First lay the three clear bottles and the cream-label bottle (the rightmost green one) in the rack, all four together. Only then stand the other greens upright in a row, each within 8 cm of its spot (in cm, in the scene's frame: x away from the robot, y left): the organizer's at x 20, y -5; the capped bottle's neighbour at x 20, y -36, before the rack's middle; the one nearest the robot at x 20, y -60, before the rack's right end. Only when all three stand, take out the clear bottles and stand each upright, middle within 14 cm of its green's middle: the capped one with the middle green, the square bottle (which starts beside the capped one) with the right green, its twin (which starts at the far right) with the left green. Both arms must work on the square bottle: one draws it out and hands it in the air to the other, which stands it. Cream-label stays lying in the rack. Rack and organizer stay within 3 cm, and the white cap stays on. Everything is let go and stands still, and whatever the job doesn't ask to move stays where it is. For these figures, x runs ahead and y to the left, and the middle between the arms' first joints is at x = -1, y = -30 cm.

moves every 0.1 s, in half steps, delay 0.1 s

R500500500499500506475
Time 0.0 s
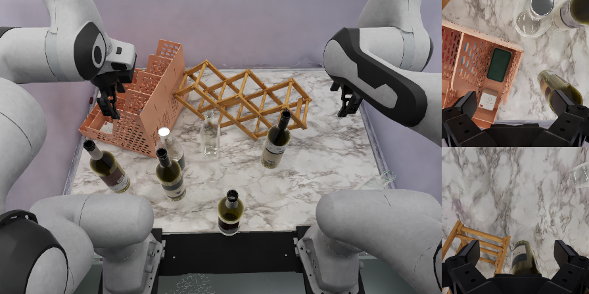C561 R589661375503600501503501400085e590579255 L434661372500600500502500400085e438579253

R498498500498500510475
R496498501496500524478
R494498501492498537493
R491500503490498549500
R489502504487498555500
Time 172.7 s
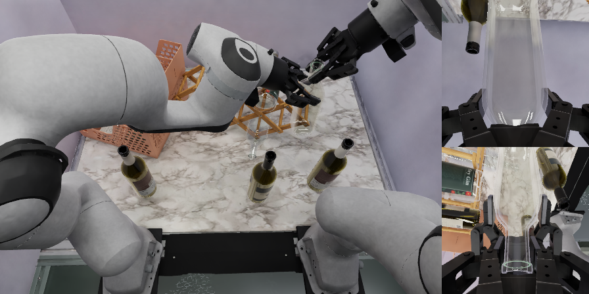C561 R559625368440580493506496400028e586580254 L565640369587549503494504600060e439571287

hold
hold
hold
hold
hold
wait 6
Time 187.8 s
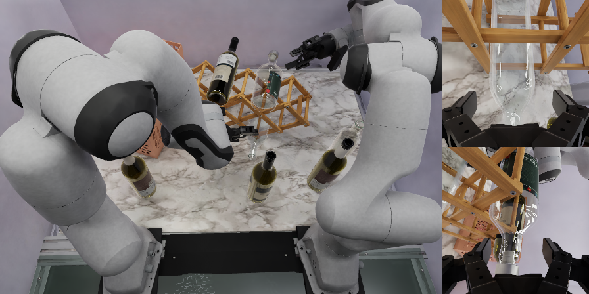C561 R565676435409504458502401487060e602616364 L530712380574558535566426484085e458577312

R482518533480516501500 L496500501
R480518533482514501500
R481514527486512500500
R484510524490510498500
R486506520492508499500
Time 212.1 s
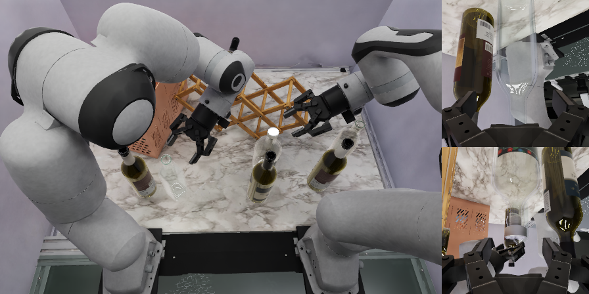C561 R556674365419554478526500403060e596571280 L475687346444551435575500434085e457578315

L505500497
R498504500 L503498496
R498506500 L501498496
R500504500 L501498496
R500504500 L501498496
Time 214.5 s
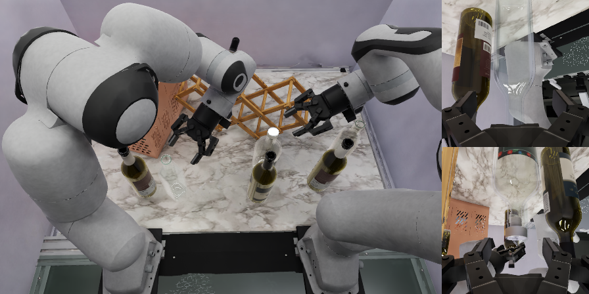C561 R557674365419555478526499403060e595571281 L476687346444550434576500435085e458578316

hold
hold
hold
hold
hold
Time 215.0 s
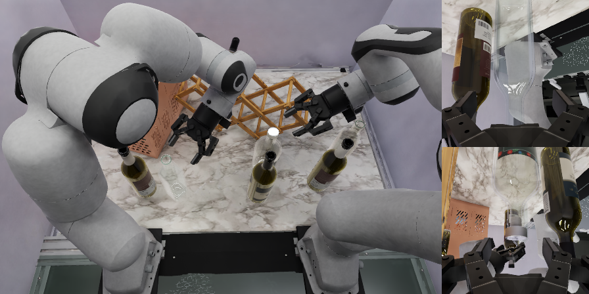C561 R557674365419555478526499403060e595571281 L476687346444550434576500435085e458578316

hold
hold
hold
hold
hold
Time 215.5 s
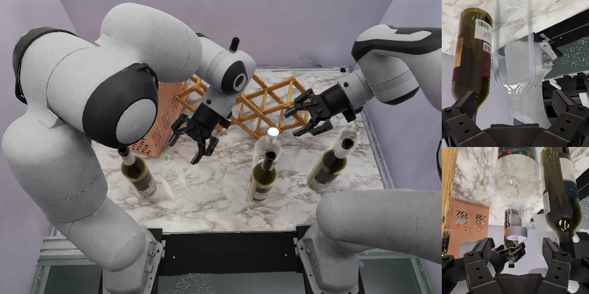C561 R557674365419555478526499403060e595571281 L476687346444550434576500435085e458578316

done
